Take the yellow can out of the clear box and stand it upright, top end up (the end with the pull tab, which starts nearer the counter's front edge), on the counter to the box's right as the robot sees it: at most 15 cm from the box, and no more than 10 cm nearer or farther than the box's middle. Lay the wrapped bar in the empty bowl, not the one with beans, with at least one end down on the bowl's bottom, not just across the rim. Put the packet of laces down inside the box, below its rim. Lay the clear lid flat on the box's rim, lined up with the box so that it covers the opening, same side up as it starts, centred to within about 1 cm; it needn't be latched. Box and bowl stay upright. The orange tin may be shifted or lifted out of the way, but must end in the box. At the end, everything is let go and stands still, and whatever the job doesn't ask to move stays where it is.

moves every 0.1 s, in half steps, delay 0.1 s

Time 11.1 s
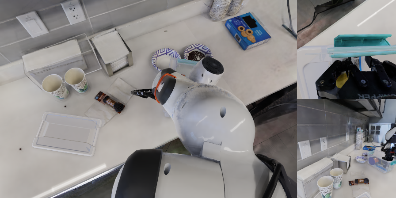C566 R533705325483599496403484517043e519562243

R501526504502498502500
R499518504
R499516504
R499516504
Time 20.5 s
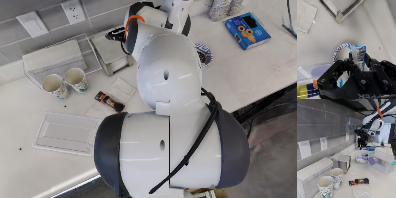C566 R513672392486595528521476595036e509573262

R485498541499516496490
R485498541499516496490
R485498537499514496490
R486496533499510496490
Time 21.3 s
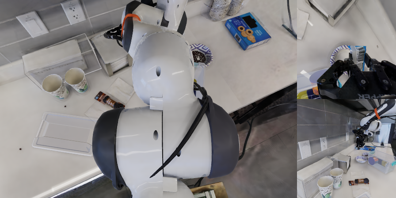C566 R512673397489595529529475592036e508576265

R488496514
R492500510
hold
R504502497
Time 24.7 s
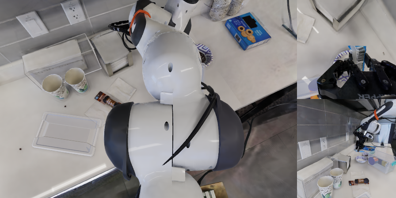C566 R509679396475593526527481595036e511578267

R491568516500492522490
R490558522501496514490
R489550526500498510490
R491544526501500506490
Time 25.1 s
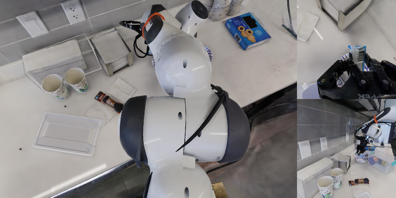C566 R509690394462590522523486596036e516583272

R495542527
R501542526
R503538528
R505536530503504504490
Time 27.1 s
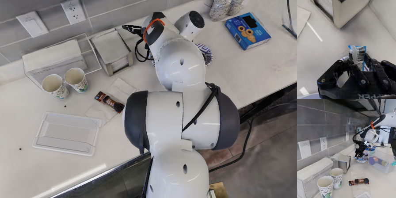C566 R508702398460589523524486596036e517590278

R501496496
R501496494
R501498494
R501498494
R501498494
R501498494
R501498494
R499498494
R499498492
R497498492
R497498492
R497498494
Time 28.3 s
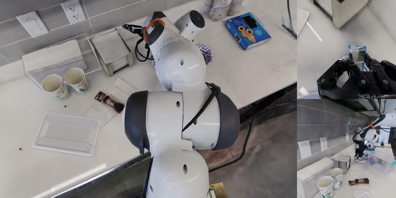C566 R509701398460589523524486596036e517590278

R499498494
R499498496
hold
hold
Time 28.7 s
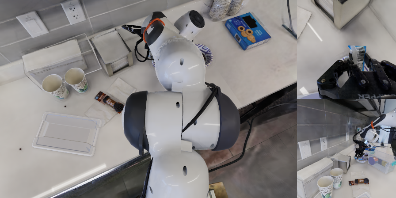C566 R508701397460589523524486596036e517590277

hold
hold
R500500502500500500514
R500500502500500500507
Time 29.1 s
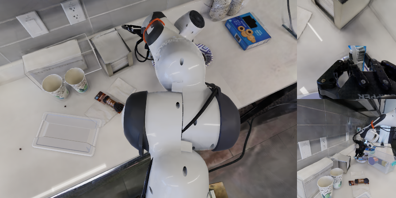C566 R508701397460589523524486596036e517589277

R500500502500500500507
hold
R500470502
R500440502
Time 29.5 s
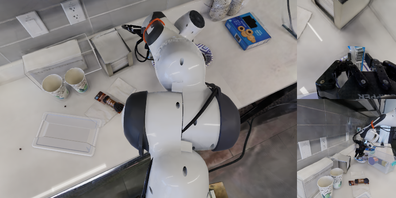C566 R509701397460589523524486596043e517589277

R499408494499486496500
R497390486499476492500
R498392480499462486500
R502402475499454482500
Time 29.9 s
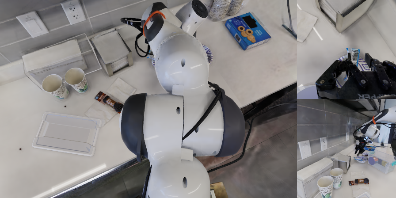C566 R508688397460589521517485597043e516585273

R509424470500450480500
R514440465500448478500
R527458456500446478500
R533468449500446476500
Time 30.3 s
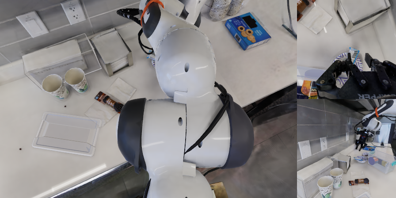C566 R508675391464592512491483598043e516579269

R544480439500446476500
R552490427500446478500
R556498417500446478500
R558502408500446478500
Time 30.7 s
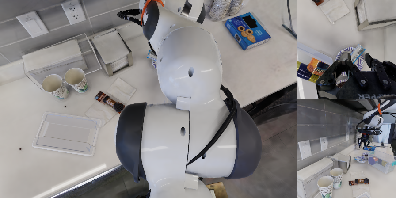C566 R513671384471596504463485592043e516576265

R544502429501460484500
R543500427501460484500
R549500424501456482500
R540500442501466484500
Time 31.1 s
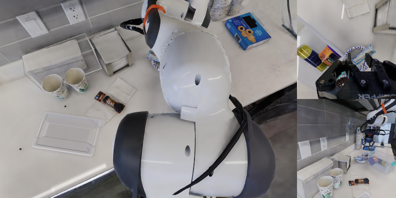C566 R519671373479598499443488581043e516571259

R545500437503464483500
R549498432505458483500
R541500448505466485500
R546498443505462483500
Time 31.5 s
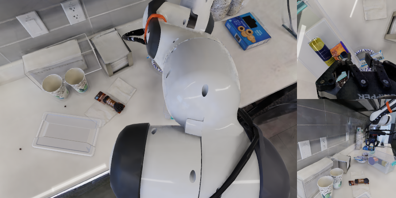C566 R524672364485599495429492570043e516568254

R552498438507458480500
R542500454507466484500
R545500447507462484500
R552498440507458482500
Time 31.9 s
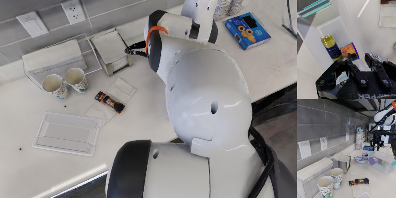C566 R530672354492600494416497555043e517563246

R543498456507466482500
R544504451507464482500
R542510454507462482500
R539512460507464484500
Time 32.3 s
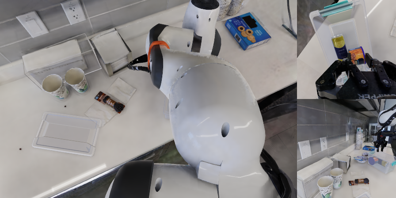C566 R535673345500600494408502539043e517561239

R535522471505470485500
R528526485506476487500
R523528494506480489500
R520526500504484491500
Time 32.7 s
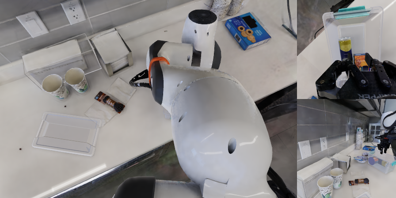C566 R539677339505600494404507526043e517559235

R519520505504486491500
R520514509504488491500
R521512512506490491500
R519514513506490491500
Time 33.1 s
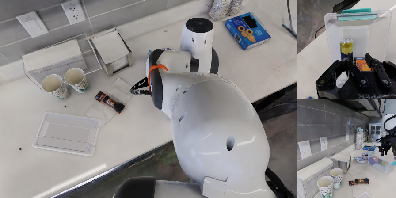C566 R539680337507600494403508521043e517559235

R519514513504490491500
R519512513505490493500
R517506517505492493500
R516502519505494493500
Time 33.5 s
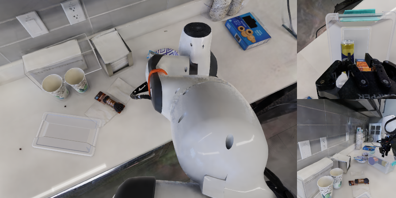C566 R540683335509599495402510519043e517559235

R516500521505494493500
R514498522505496495500
R514498522505496495500
R511500518503496495500
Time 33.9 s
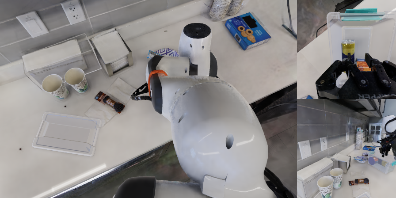C566 R541682336510599496402511518043e517559235

R508502513
R502502510
R499502508
R498502509
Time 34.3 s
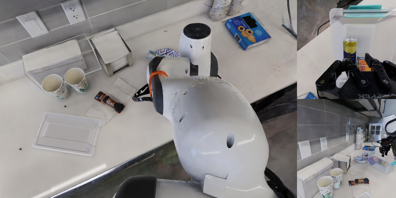C566 R542682337512599497402512516043e517559235

R499500506
R501500504
hold
hold
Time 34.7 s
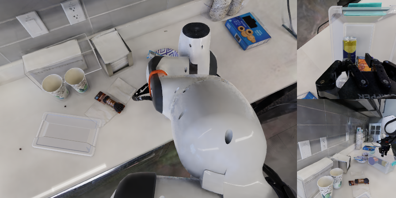C566 R542683338512599497402512516043e517560236

hold
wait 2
R512524508498500490500
R524548520496500478500
R520548521496502480500
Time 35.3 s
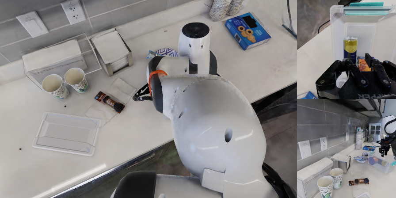C566 R543684338514599497402515515043e517560238

R517560527498502480500
R516558530498502480500
R516552530501502482500
R509548525501504486500
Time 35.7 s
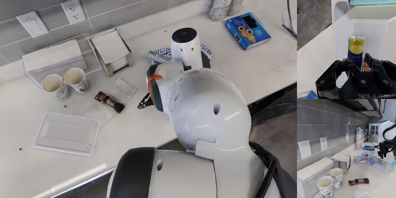C566 R547692340525597494404525513043e517563245

R506540519502504489500
R505534513502504491500
R506524509503504493500
R505518507
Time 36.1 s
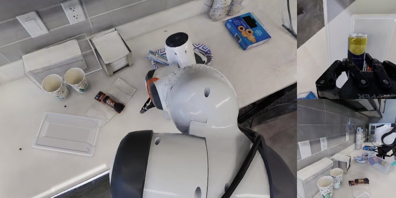C566 R547698342529595494405530513043e517566250

R503516508
R503516506
R501518506
R501518504
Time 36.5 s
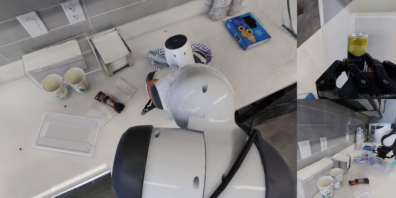C566 R548701343530595494406531513043e517567252

R501512504
R501508504
R501508504
R501508504
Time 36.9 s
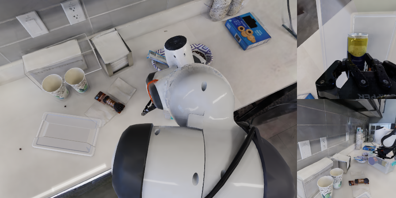C566 R548702343530595494406531514043e517567253

R500508502
R500508500
R500508500
R500508500
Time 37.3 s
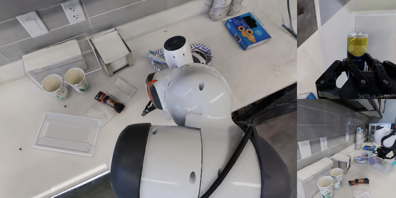C566 R548702343531595494406532515043e517567253

R500508500
R497506494
R496506491
R493506483501502504500
R489506474501504508500
R484506466502506512500
R480506457503508514500
R476506449501510516500
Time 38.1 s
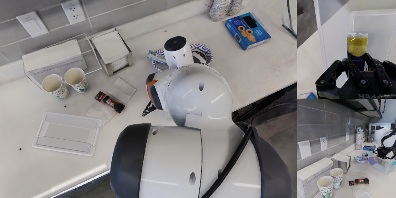C566 R548702343531595495406531516043e517567253

R471506442499510518500
R468506437500512520500
R466506435500510520500
R466506435500510520500
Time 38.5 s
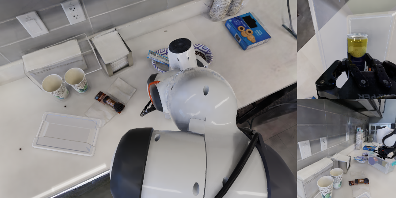C566 R547702341526596496406526522043e517566251

R465506433500510520500
R464506435500512520500
R464506435500512520500
R464506435500512520500
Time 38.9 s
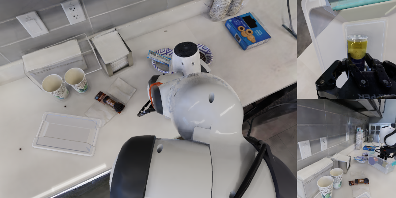C566 R545701337519598497406519529043e518564247

R464506435502512520500
R462506436502514522500
R462506436502516522500
R462506436502516520500
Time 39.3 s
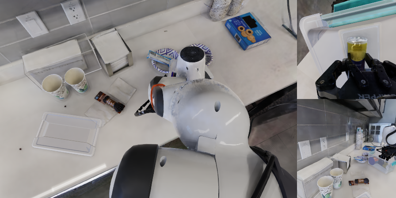C566 R543701333511599498408511537043e518563244

R462506436502516520500
R462506436504516520500
R462506436504516520500
R468504445501510516500
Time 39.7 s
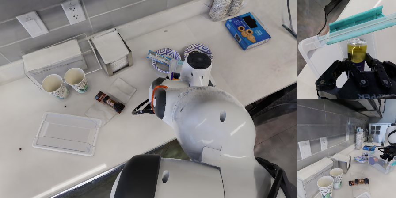C566 R541701329504600500411503546043e518561241

R473504452498504511500
R480498467497506505500
R486490478494510503500
R490486490494518499500
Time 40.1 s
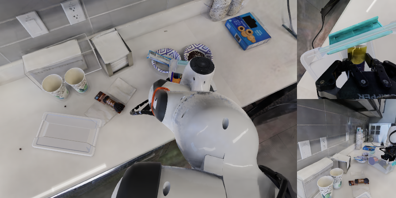C566 R539701327501600501413500550043e518560238

R493482497492520499500
R496482503491518498500
R499482508491514498500
R500486510493512497500
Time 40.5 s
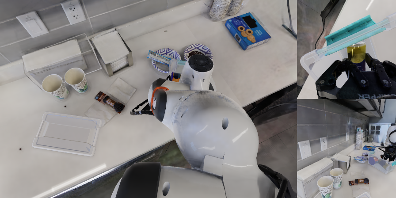C566 R539701328502600500418501557043e518560239

R498490513492510499500
R498492513492510499500
R498492513491510498500
R495492507494508499500
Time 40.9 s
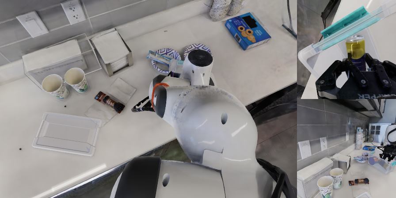C566 R541700331504600499422504562043e518561240

R494492501494504499500
R493492495494502501500
R493490493494502501500
R492490491494502501500
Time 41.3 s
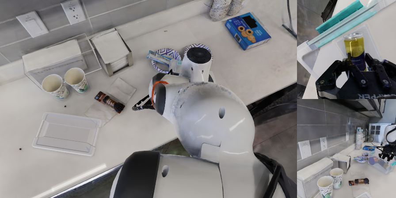C566 R541700332504600498423504564043e518562242

R492490491494500501500
R493490493
R493490495
R495492497
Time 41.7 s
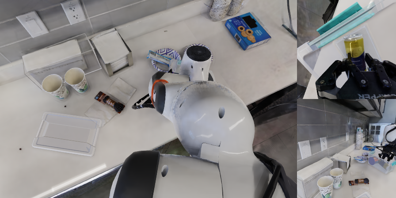C566 R541700332504600496424506564043e518562242

R497494496
R499494496
R501496496
R501496496
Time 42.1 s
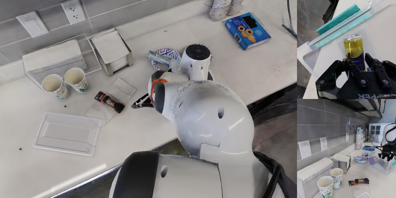C566 R540699332504600495423506564043e518562242

R501498496
R501500496
R501500496
R501502496
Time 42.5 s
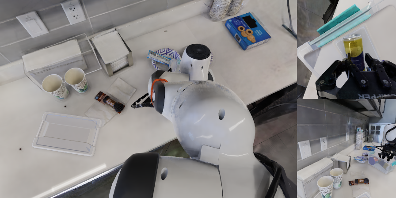C566 R540699332504600496423506564043e518562242

R501502496
hold
hold
hold
hold
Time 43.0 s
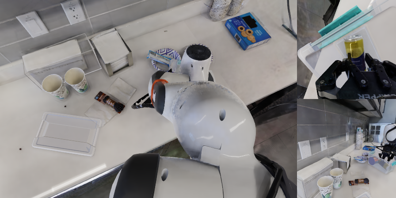C566 R540699331504600495424506564043e518561241

hold
R502502502508502497522
R507506503513504492522
R509508502518506489520
R508510501520506488510
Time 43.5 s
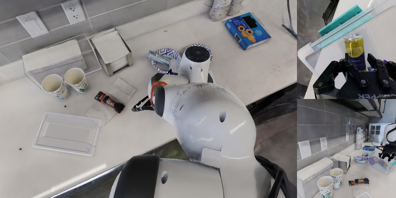C566 R541699331506600498424506565060e518561241

R504506499517504493500
R502502500511504496500
R502510502506502499500
R505520505
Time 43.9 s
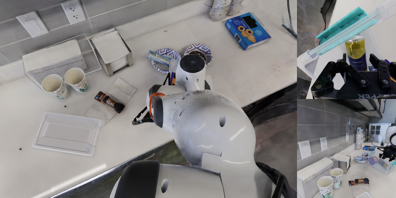C566 R541700331510599504425505566065e518561239

R505530505
R505536507
R508534509
R506534511504502501500
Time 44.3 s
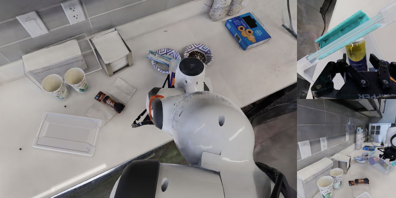C566 R540702330510599505425504566065e518561240

R506534513506502501500
R506530513505502503500
R503526514509504506500
R497522517512502512500
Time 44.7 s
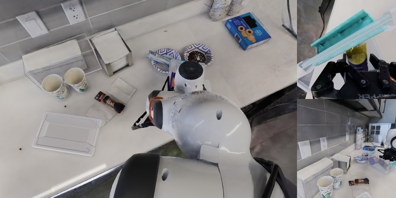C566 R540705330510599506425503566065e518561242

R491520516515500517500
R489518516518498519500
R494516513512498512500
R498514511507498507500
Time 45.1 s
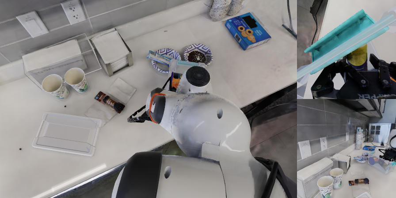C566 R539706331501599513426492567065e519562242

R502514510
R502512512
R502512512
R502512512
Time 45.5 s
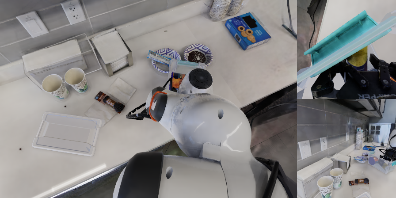C566 R538706331500599514426490567065e519562242

R504512509
R503510508
R501506508
R501502506
